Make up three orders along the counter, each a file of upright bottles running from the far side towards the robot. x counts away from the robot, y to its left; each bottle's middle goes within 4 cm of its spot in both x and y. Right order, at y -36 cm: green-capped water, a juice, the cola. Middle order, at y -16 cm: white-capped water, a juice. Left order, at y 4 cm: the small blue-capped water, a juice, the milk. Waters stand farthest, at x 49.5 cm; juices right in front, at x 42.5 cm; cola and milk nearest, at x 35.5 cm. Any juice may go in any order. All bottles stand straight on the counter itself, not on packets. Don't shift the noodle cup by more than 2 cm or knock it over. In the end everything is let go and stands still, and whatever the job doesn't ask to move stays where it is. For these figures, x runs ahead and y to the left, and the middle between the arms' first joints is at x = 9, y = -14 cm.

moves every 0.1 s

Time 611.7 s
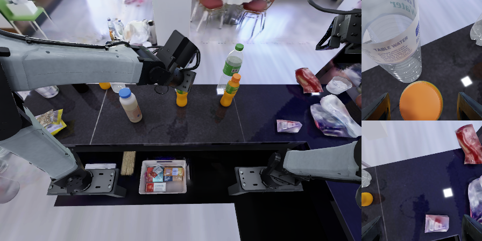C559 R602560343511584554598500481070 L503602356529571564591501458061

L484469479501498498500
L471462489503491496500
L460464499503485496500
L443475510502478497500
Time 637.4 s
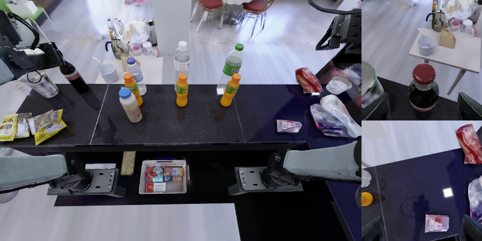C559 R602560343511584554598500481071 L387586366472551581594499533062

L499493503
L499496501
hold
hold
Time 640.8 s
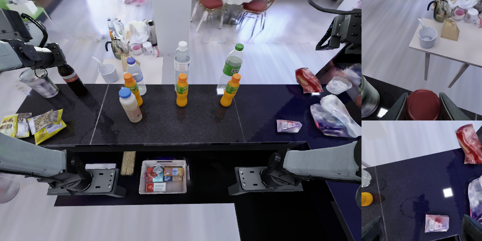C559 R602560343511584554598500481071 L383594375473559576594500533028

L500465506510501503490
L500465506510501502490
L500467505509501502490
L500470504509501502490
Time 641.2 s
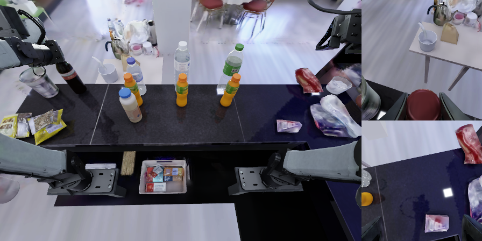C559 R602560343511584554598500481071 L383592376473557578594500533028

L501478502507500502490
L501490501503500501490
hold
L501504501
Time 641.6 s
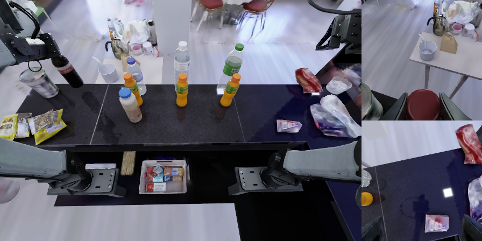C559 R602560343511584554598500481071 L383585376471551581594500533028

L501504501
L506506494498502499490
L510508488497503498490
L523505473496507498490
L536502461496511498490
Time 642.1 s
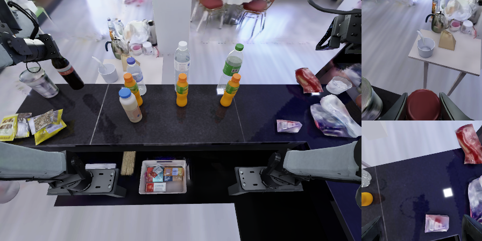C559 R602560343511584554598500481071 L386583372474553581595499531028

L550504450497515499490
L557508447497518499490
L559516445496520499490
L558522445496520500490
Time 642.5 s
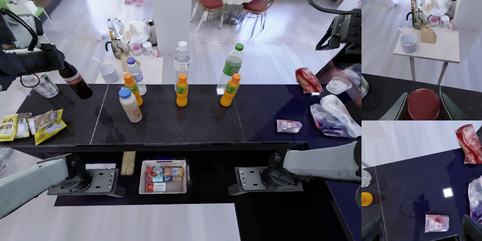C559 R602560343511584554598500481071 L404579354488551585599498515028

L556525444496519500490
L555526444495518500490
L553524445495517501490
L550522447495516502490
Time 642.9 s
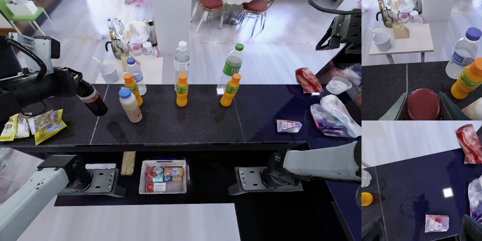C559 R602560343511584554598500481071 L423579336506550586600499494028

L549515452497513501490
L547509457498509501490
L549507471498505501490
L546500484501499500490
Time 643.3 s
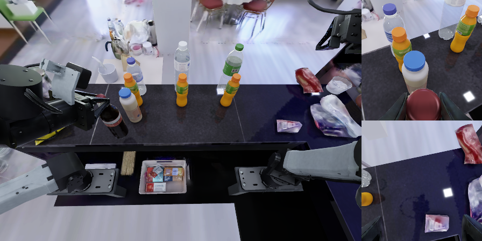C559 R602560343511584554598500481071 L450581315538553576590498457028

L547493507504494499490
L552496519505495500490
L558501527504500502490
L561507527502506506490
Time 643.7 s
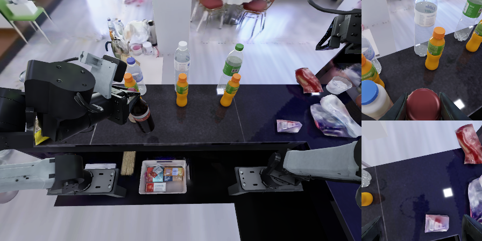C559 R602560343511584554598500481071 L472578319544548576588493454028

L565509526501511508490
L568512525500514509490
L569508523501516508490
L571507520501518507490
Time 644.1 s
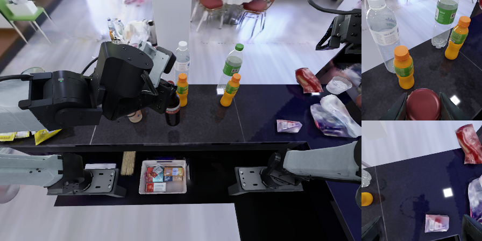C559 R602560343511584554598500481071 L497578327553549569580496441028

L572507517501519506490
L573508515501519506490
L574510514501519505490
L574512515501519505490
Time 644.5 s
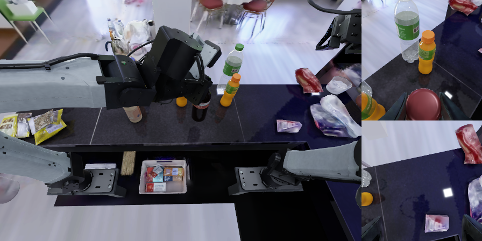C559 R602560343511584554598500481071 L519578331564550559569497428028

L575514516501520504490
L575516517501520503490
L567520517501519503490
L559523517501517503490
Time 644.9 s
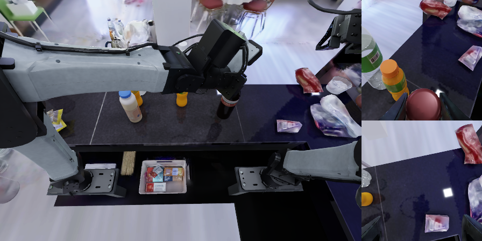C559 R602560343511584554598500481071 L547581336574550544552498415028

L537536512500512504490
L518548508499509506490
L506540507500505505490
L503528508501503502490
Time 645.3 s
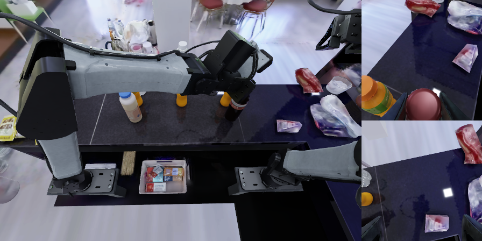C559 R602560343511584554598500481071 L556587337578550538545498411028

L499521509
L496523508500501504490
L493527507499500506490
L493527507499500506490
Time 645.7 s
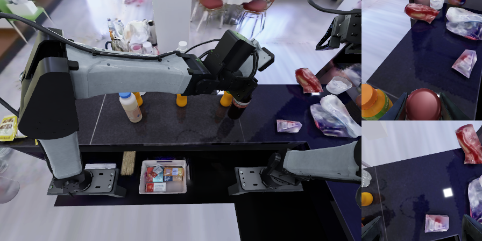C559 R602560343511584554598500481071 L557586338579547538544498410028

L493527507498500506490
L493527507498500506490
L494526506499500505490
L495522502499500505490
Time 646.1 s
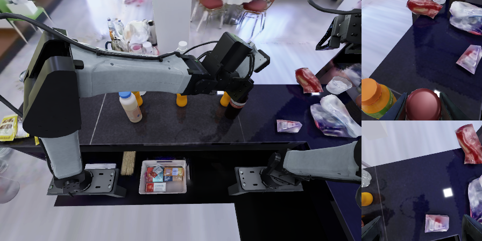C559 R602560343511584554598500481071 L556590340578550538544499410028

L498515499499501503490
L500504498
L500497498
L500496499
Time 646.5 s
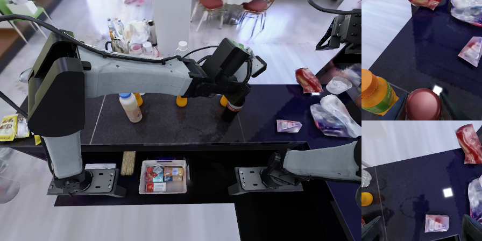C559 R602560343511584554598500481071 L555594339577552537544499410028

L500496499
L500496500
L500499500
L500503500
L500504500
L499505499
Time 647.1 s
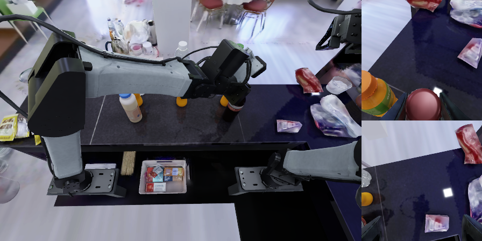C559 R602560343511584554598500481071 L556594339578551537544499410028

L499505499500499501532
L499505499499499501532
L498506499499499502525
L497509498498500503500
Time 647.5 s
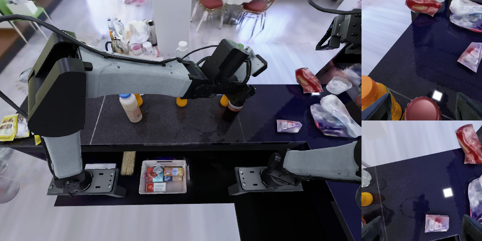C559 R602560343511584554598500481071 L556593340579549538544499410059

L497509498498499503500
L497509498498499503500
L493503497498499503500
L491496496499499503500
L483475492
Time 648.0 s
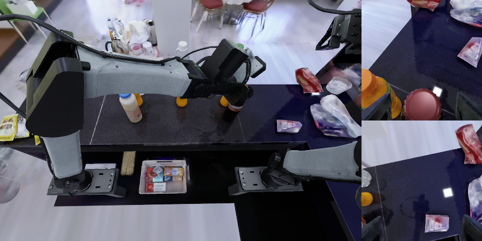C559 R602560343511584554598500481071 L555593339577552537544499410059

L477456489
L474443487
L474439488
L482452492
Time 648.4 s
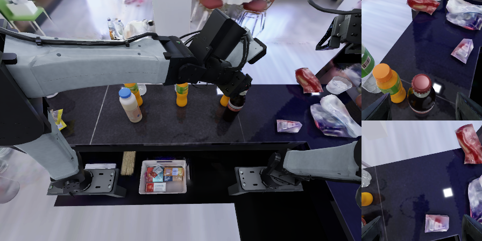C559 R602560343511584554598500481071 L545577334576553537544499410059

L490463496501500497500
L496480499
L500492500
L501496501
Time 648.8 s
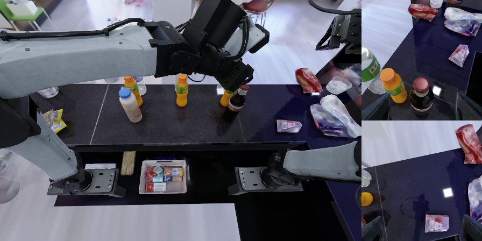C559 R602560343511584554598500481071 L544571333577552537544499410059

L501496501
L501496501
L501496501
L501496501
L501497501
hold
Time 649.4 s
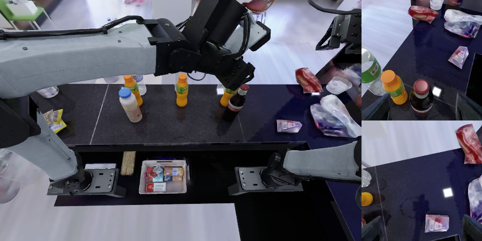C559 R602560343511584554598500481071 L544570333578551537544499410059

hold
hold
hold
hold
